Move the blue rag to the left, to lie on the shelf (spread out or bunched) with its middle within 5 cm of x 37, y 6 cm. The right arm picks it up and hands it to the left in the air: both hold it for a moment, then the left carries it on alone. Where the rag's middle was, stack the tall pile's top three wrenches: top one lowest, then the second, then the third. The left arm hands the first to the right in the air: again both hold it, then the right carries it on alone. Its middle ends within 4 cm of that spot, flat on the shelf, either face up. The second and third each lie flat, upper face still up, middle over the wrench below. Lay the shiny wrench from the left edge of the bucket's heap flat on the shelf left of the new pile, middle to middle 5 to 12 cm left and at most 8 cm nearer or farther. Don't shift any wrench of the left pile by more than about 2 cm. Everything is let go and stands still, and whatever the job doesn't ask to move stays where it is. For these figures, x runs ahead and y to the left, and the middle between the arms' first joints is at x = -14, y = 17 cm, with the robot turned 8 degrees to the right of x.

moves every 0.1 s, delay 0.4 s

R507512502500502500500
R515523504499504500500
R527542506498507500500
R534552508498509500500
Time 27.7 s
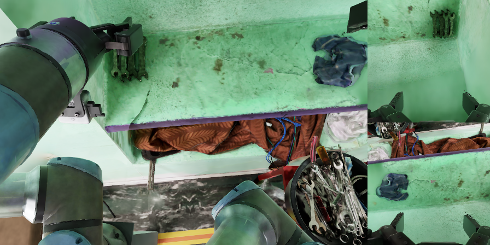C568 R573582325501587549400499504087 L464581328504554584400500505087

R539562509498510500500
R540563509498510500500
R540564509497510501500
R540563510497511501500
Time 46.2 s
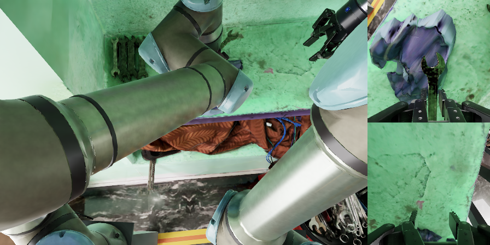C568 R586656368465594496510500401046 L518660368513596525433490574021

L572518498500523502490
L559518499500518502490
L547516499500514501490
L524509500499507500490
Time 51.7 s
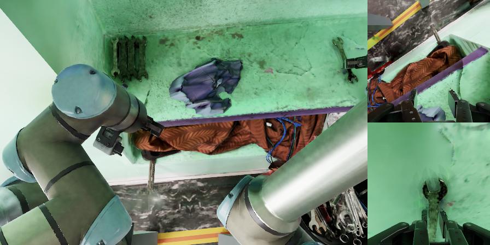C568 R634685377495588547400500490021 L471653310513596524412500547049

R500501500500500500516
hold
hold
hold
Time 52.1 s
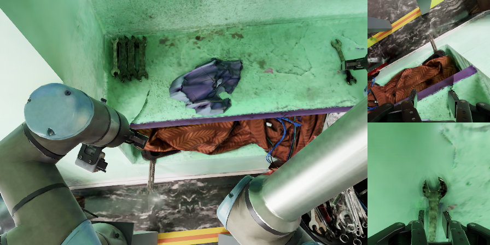C568 R634686377495588547401500490029 L463653304510597524409499541049

hold
R499485498
R497471497
R475464497499500500500
R453469497498500500500
R431478498497500500500
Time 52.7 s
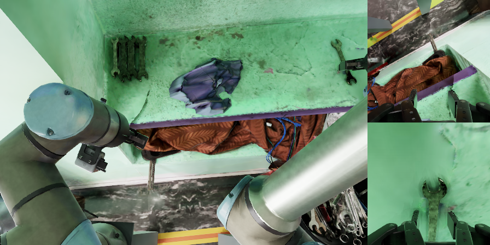C568 R634686377495588547401500490045 L463652304510597524409500541049

R426482499497500500500
R422487500496499500500
R423487500496499500500
R422487499496499501500
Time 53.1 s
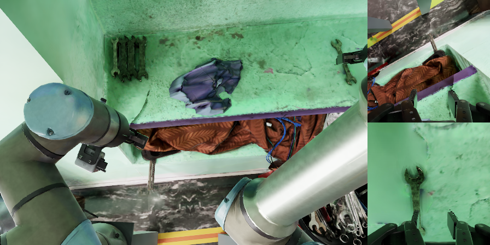C568 R623676376495589545401499490045 L463652304510597523409500541049

R423487499497500501500
R422488499497500501500
R423489499
R423491498497500500500
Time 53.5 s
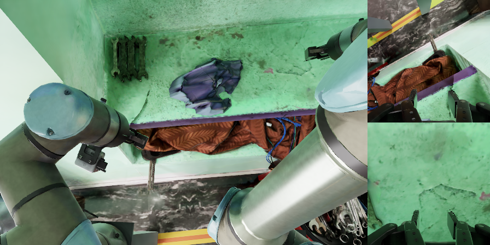C568 R595671376494591541401499489045 L463652304510597523409500541049

R422491498
R422493499
R422493500499500501500
R423495500
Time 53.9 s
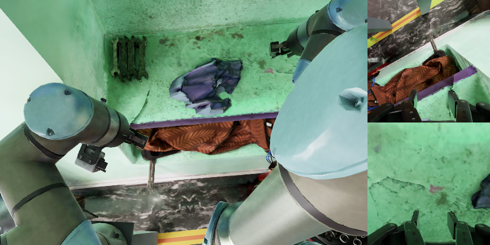C568 R568667376493592537401497489045 L463652304510597523409500541049

R422497499
R423500499
R422500500
R423502500501500500500
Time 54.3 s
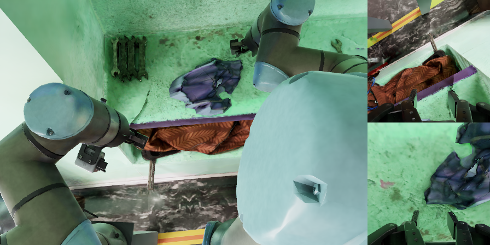C568 R539665375493593535401497489045 L463652304510597523409500541049

R422503499
R423504499502500501500
R422503499
R422503499
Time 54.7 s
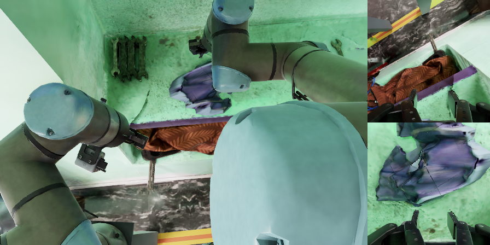C568 R511665375493593535401496489045 L463652304510597523409500541049

R422503499
R425503499501500500500
R427504499
R440503499
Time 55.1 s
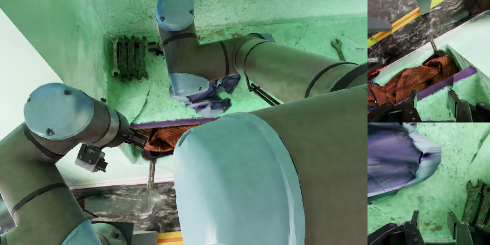C568 R483666374492593537401496489045 L463652304510597523409500541050

R451502499501500501500
R475501499
R489501499
hold
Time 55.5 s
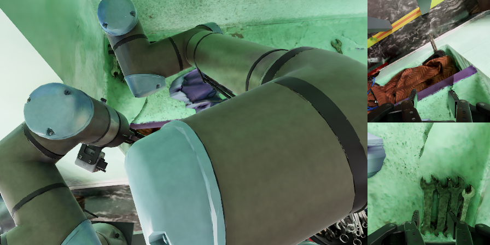C568 R456667374492592538401496489045 L463652304510597523409500541050

hold
R500505496495500499500
R500509493490499498500
R499515488482499497493
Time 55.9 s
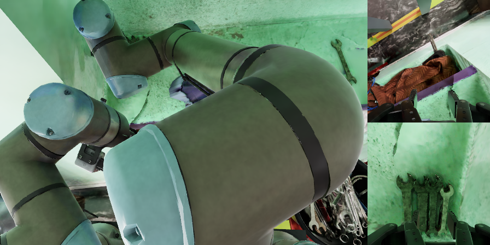C568 R446667373491592539401495489045 L463652304510597523409500541050

R499519485478499497493
R498523484476499497490
R498524484477499497500
R499526490485499498500
R499527495493500499500
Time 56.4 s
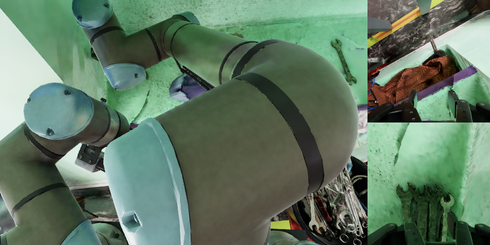C568 R446671370493597524401496488042 L463652304510597523409500541050

R500522499
R500516499
R500507499
R500503499
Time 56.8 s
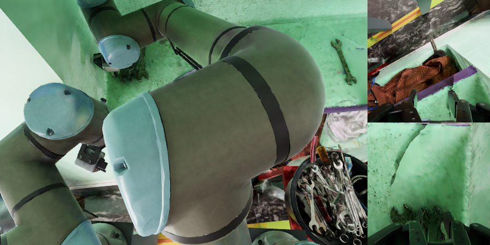C568 R446680365496600500401496488035 L463652304510597523409500541050

hold
hold
hold
hold
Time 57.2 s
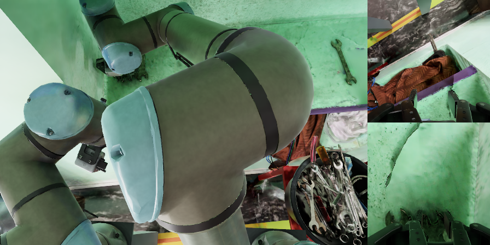C568 R446685365496600500401496488035 L463652304510597523409500541050

R500500499500500500465
R500500499500500500465
R500500500500500500466
R500499501500500500479
R500499501500500500480
R500499501500500500480
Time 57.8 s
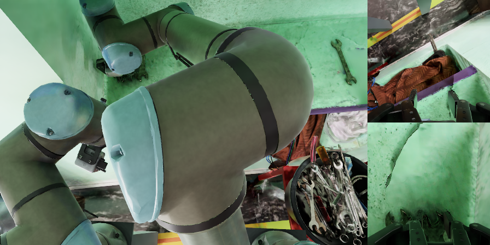C568 R446685365497600500401497489028 L463652304510597523409500541050

hold
hold
hold
hold
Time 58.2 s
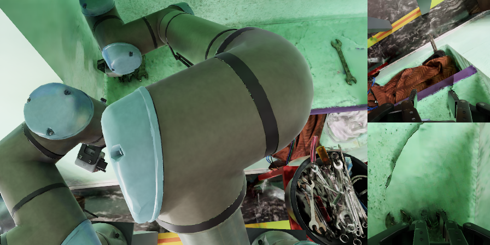C568 R446685365497600499401497489021 L463652304510597523409500541050

R501492499
R503483499
R518471496504500500490
R532467495507500499490
R551463490510501499490
R559460490510501499490
R568466491509501499490
R571474494507501499490
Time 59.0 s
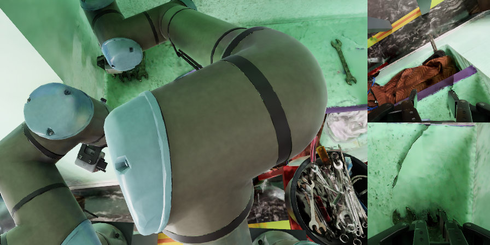C568 R449679364497600502401497488021 L463652304510597523409500541050

R575487496504501499490
R577494497503500500490
R577499499
R577500500
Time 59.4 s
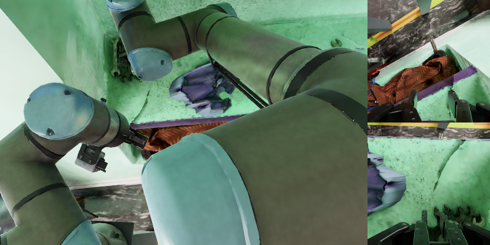C568 R468667361498599513401499489021 L463652304510597523409500541050

R576500500501500500490
R577500499
R577500499502500500490
R577500499
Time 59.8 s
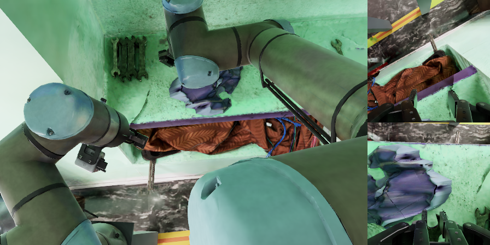C568 R495663361498599517401500490021 L463652304510597523409500541050

R576502500502500500490
R576502501
R577504502
R577505503501500500490
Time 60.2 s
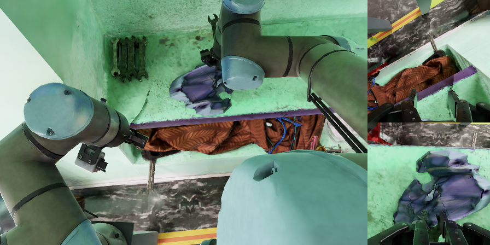C568 R527663361498598518401500490021 L463652304510597523409500541050

R576508503
R575510504502500501490
R576511505
R576511507
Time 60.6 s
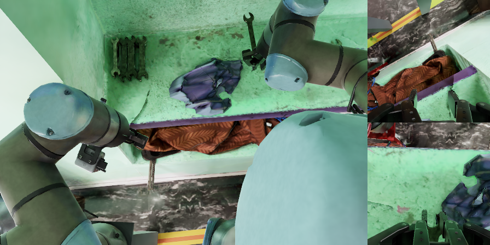C568 R555664362498598520401501490021 L463652304510597523409500541050

R576512508
R575512508501500500490
R573513507
R571512507
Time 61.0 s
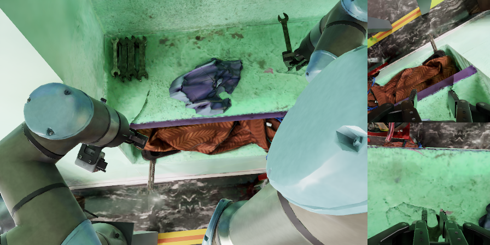C568 R582667364498598522401500490021 L463652304510597523409500541050

R558510506501500500490
R547509505
R523506502
R511503501
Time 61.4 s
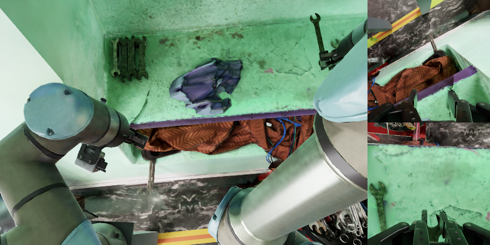C568 R606670367498597523401500490021 L463652304510597523409500541050

hold
hold
R507505495495500501490
R515509490490500501490
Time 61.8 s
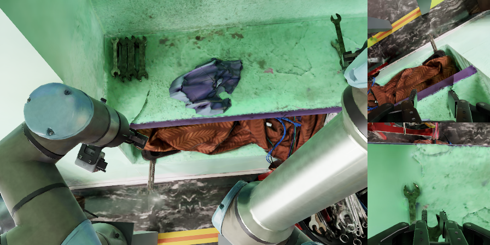C568 R624673369498597524401500490021 L463652304510597523409500541050

R527515485484500501490
R531518482481499501490
R525523486485499501490
R515525491491500500490
R504521497
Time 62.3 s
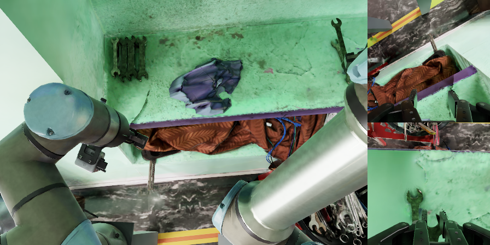C568 R627675366497599516401499490021 L463652304510597523409500541050

R502513499
R500506500500500500525
R499504499500500500525
R500502500500500500525
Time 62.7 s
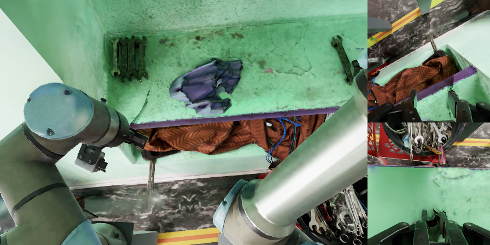C568 R635683362496600500401496490021 L463652304510597523409500541050

R500501500500500500516
hold
hold
hold
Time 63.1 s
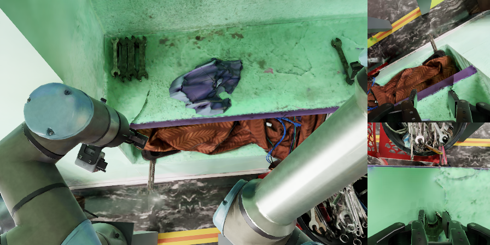C568 R635685362497600500401497490036 L463652304510597523409500541050

R498486499
R497472498
R474464501503500500500
R452469507506500500500
R429478511508500501500
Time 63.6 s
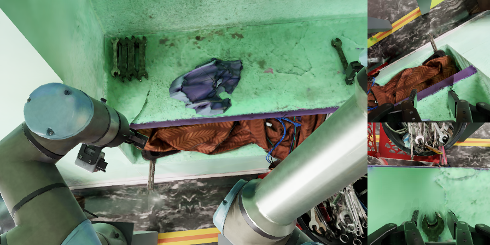C568 R635685362497600500401497490045 L463652304510597523409500541050

R426484512509500501500
R423488512509500501500
R423488512509500500500
R423488513508500501500
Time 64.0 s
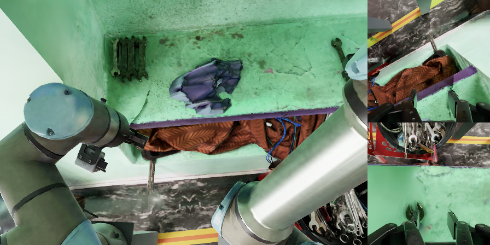C568 R627676362496600503401496490045 L463652304510597523409500541050

R422488513508500501500
R422489512508500501500
R422489511508500500500
R423491509508500501500
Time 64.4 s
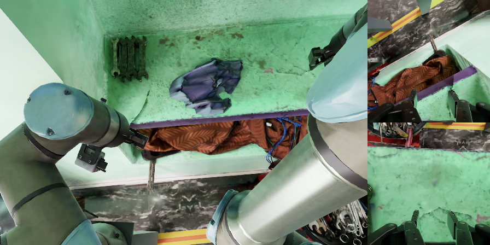C568 R597671367495599515401497489045 L463652304510597523409500541050

R422492509507500501500
R422494507506500501500
R421494506505500500500
R422496504504500500500
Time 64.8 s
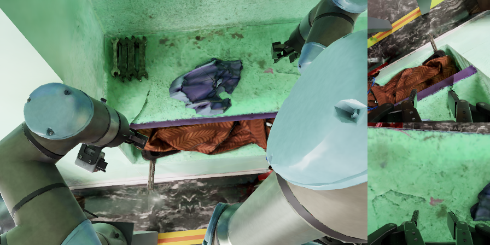C568 R572667371494597523401497489045 L463652304510597523409500541050

R421498503504500500500
R422501502503499501500
R422501501503499501500
R422502500
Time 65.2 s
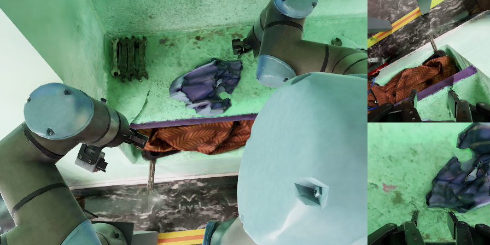C568 R540665374493595532401497488045 L463652304510597523409500541050

R422503500
R422503500501500500500
R421504499
R421503498502499501500
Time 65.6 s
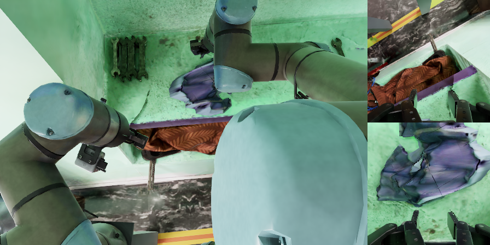C568 R512665374492593535401496487045 L463652304510597523409500541050

R421504499
R424503499
R425504499
R440503498501500500500
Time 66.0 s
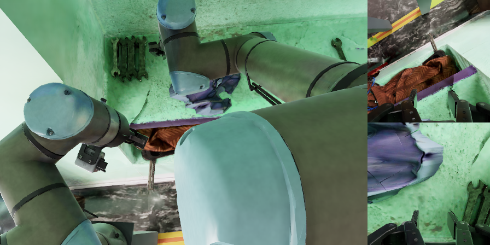C568 R483666374492593536401496487045 L463652304510597523409500541050

R451503499
R475501499
R488500500
hold
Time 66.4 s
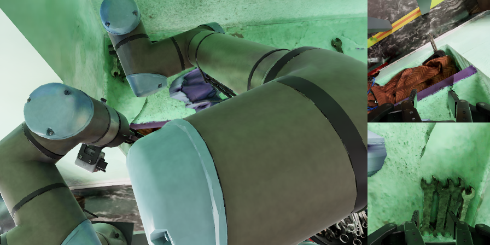C568 R456667374490592537401495486045 L463652304510597523409500541050

hold
R500504496496500500500
R500509492491501499500
R499516485484502498493
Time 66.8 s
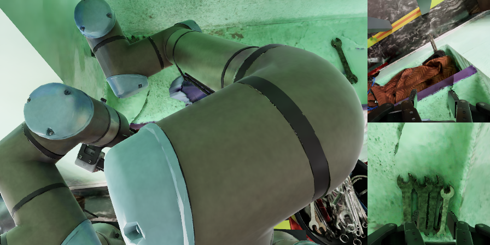C568 R446668373490592538401496486045 L463652304510597523409500541050

R498520481480502497493
R497523479478502497490
R497524479477502497500
R498528485484502498495
R500530491490501499500
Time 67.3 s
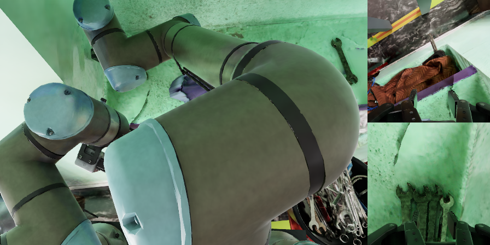C568 R446670371492595529401496487045 L463652304510597523409500541050

R501524497
R501517499
R500508503
R500506504
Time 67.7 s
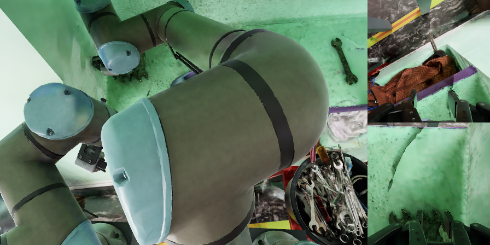C568 R445680363496600501401496491034 L463652304510597523409500541050

R500502504
R500501502
hold
hold
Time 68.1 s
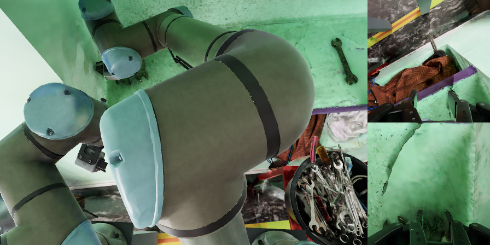C568 R445686363496600499400496491034 L463652304510597523409500541050

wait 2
R500500500500500500466
R500500500500500500466
R500500500500500500467
R500500500500500500480
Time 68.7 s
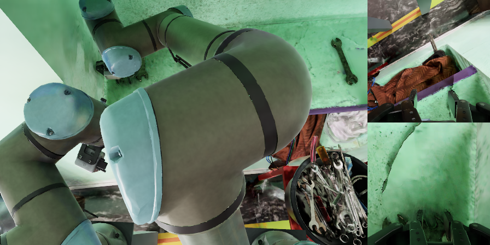C568 R445686364496600499400496491034 L463652304510597523409500541050

R500500500500500500480
R500500500500500500480
R502491500
R503483499
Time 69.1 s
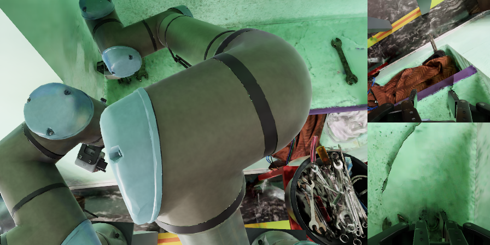C568 R445686364496600499400496491021 L463652304510597523409500541050

R518470497504500499490
R531463496508500499490
R550457494510499499490
R557455494510499499490
R567462495509499499490
R571470496508500499490
R575484498505500500490
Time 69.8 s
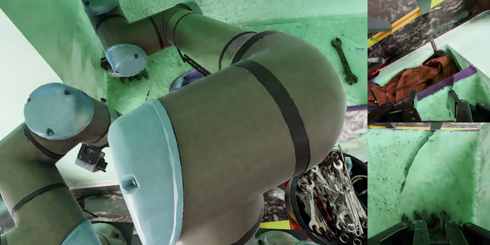C568 R451679363497600503400498491021 L463652304510597523409500541050

R576490499504500500490
R577497500
R577497500
R576498500
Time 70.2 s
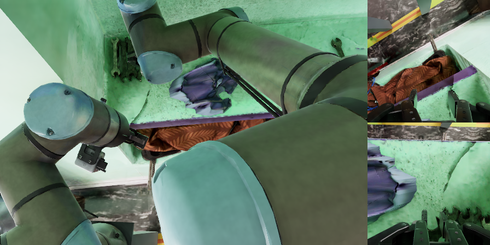C568 R477665361498599515401500490021 L463652304510597523409500541050

R577497500502500500490
R577498500
R577498500
R577500501502500500490
